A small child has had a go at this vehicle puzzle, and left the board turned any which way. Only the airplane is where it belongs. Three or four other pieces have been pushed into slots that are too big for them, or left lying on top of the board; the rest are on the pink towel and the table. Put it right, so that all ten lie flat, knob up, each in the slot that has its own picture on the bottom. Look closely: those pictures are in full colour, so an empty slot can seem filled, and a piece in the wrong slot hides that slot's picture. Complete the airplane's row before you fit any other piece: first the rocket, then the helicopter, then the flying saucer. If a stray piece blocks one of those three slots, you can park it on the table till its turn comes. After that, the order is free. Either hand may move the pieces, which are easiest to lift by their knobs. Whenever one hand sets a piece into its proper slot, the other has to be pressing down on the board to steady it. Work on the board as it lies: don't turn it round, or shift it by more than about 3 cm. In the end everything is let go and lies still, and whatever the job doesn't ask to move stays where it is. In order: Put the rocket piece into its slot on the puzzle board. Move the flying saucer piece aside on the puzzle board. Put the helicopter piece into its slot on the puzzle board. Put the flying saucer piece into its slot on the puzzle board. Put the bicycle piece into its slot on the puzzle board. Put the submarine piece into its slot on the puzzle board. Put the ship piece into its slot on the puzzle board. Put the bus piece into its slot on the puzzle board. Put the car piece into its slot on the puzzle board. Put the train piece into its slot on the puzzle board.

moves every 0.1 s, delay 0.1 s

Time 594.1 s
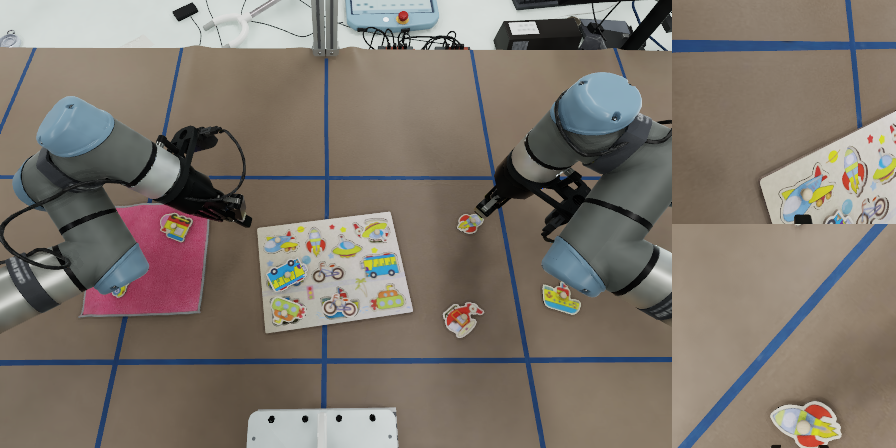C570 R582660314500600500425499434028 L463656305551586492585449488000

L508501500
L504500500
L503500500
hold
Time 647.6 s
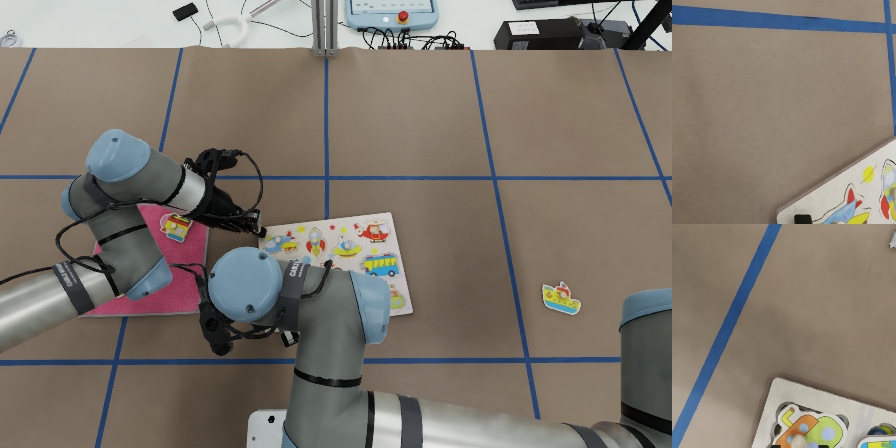C570 R481668263500600500458500591029 L467672305552585492584447487000

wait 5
R500503500
R499507499
R499511499
R498514499
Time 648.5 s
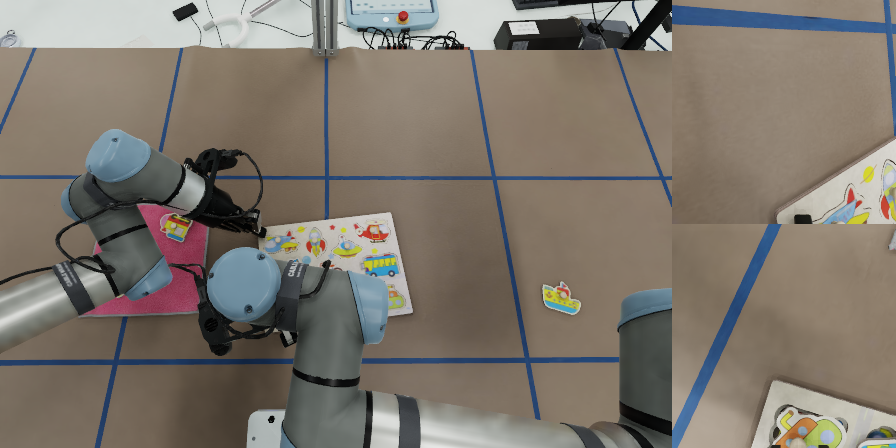C570 R480669263500600500458500591029 L467672305552585492584447487000

R498513499
R499510499
R499507499
R500504499
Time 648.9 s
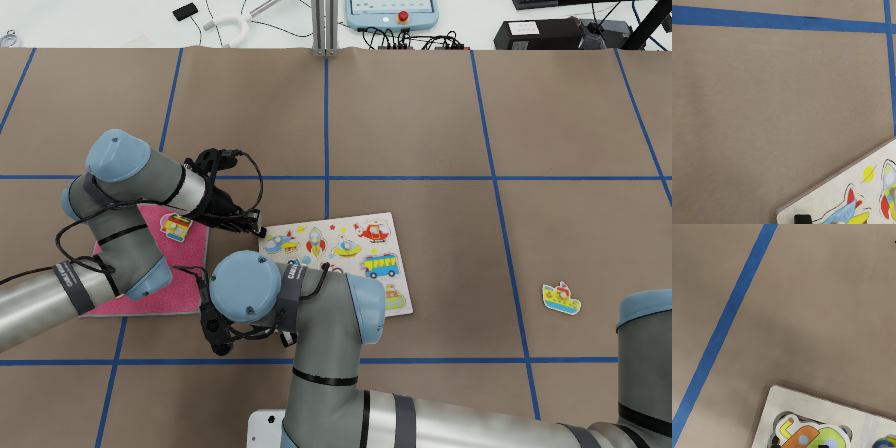C570 R480672263500600500458500591029 L467672305552585492584447487000

R500502499500500500471
R500501499500500500471
R500501500500500500471
hold
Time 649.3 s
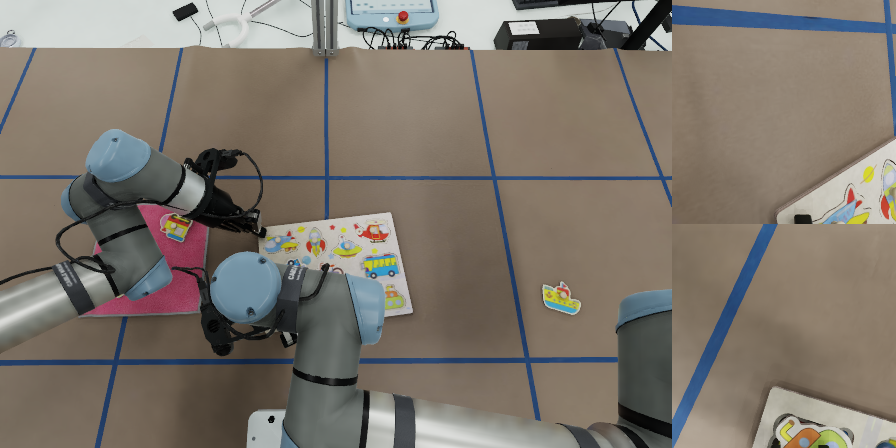C570 R480672263500600500458500591019 L467672305552585492584447487000

R500501500500500500481
R500501500500500500488
R500501500500500500488
R501501500500500500488
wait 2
R501499500
R501497500
R501488500
R501479500
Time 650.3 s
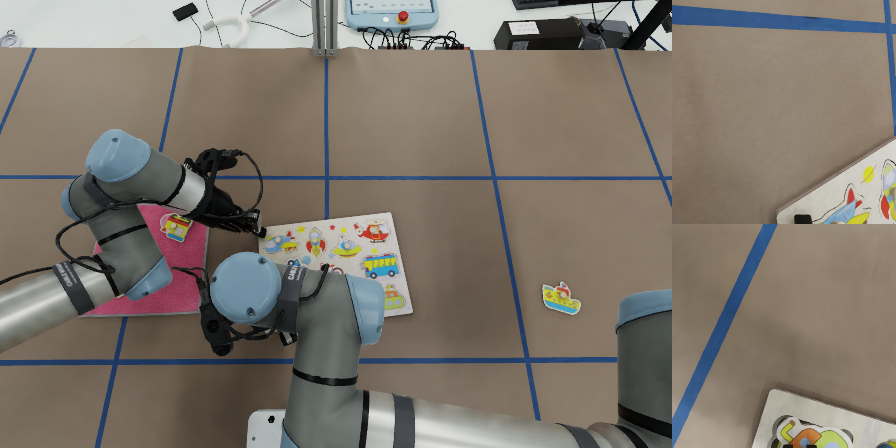C570 R480672263500600500458500591012 L467672305552585492584447487000

R505471501500505500490
R508466502500510500490
R517471504500523500490
R525477505500535500490
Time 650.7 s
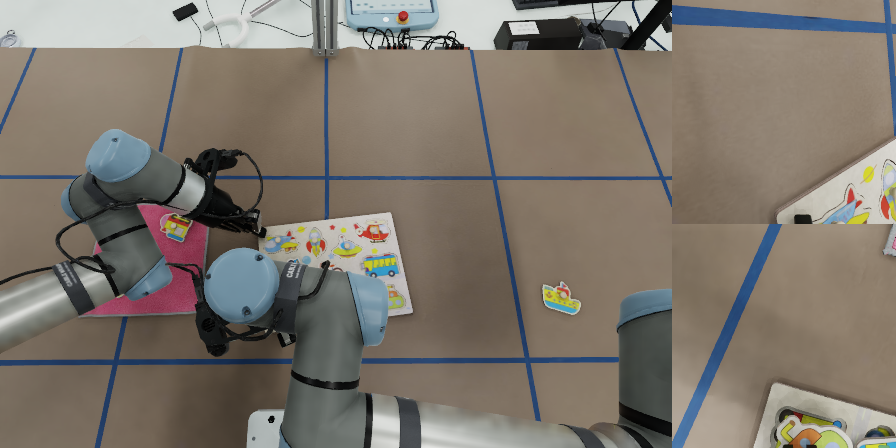C570 R480666263500600500461500592012 L467672305552585492584447487000

R534485506500550500490
R541491508500560500490
R546495509499568500490
R548497509499573500490
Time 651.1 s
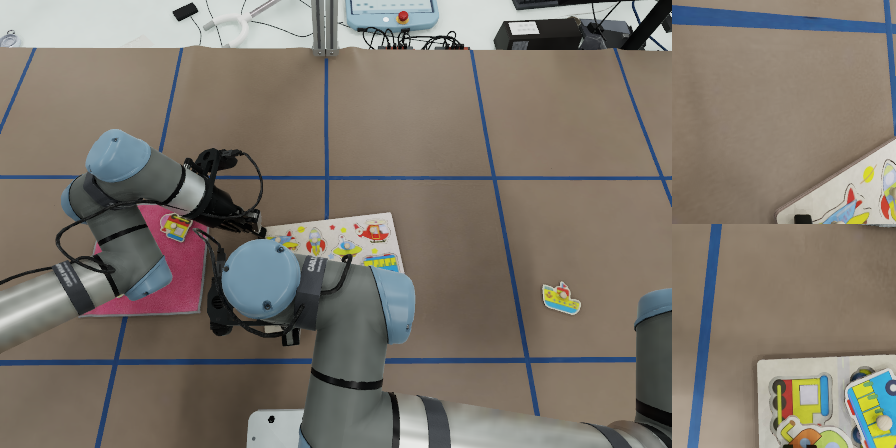C570 R488662264500600500503500600012 L467672305552585492584447487000

R550498509499575500490
R551499509500576500490
R551499509500576500490
R551499510500577499490
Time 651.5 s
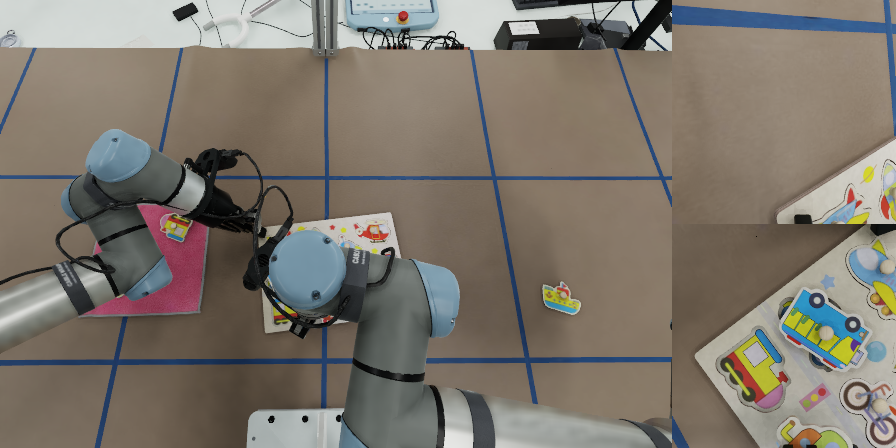C570 R499662266500600500555500584012 L467672305552585492584447487000

R551499510500577500490
R551499510500577500490
R551499510500577500490
R551499510500577500490
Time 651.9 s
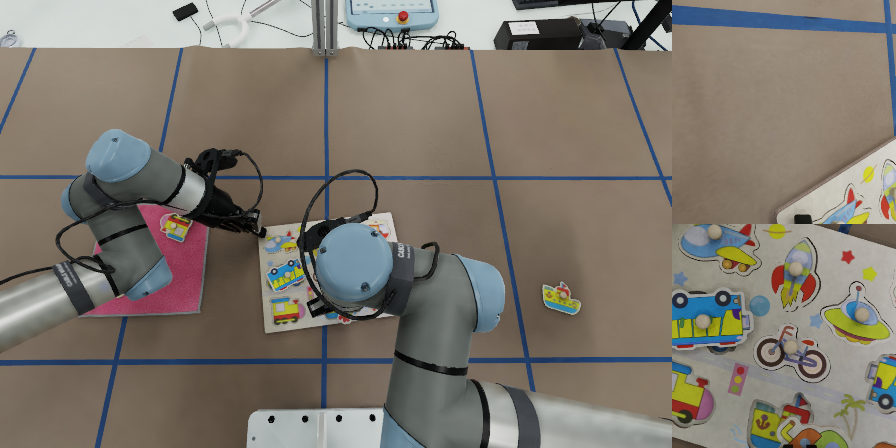C570 R511662268500600500594500534012 L467672305552585492584447487000

R549500509500574500490
R547502509500571500490
R541507507500559500490
R535511506500549500490
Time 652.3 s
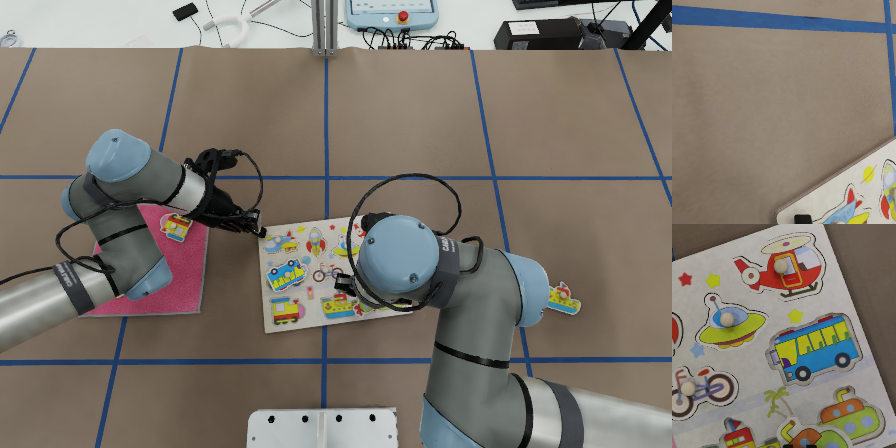C570 R523662270500600500596500472012 L467672305552585492584447487000

R526516505500534500490
R519519503500522500490
R513519502500512500490
R509519502500506500490
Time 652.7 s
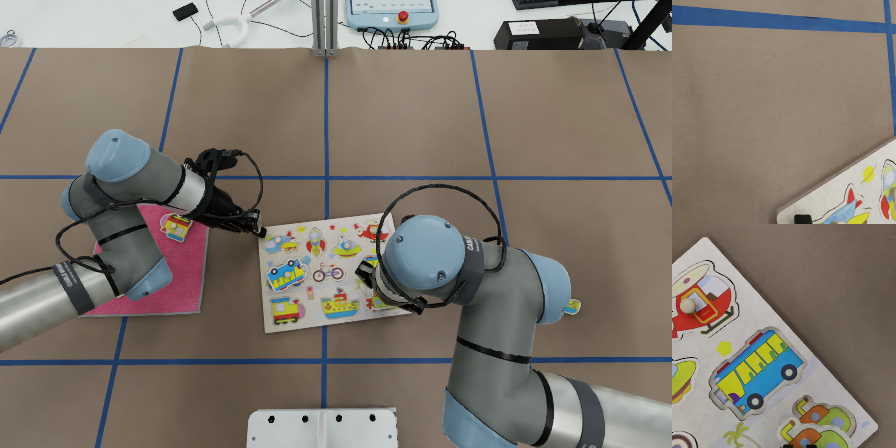C570 R530666271500600500581500442012 L467672305552585492584447487000

R506514501500503500490
R504510501
R503506500
R502504500
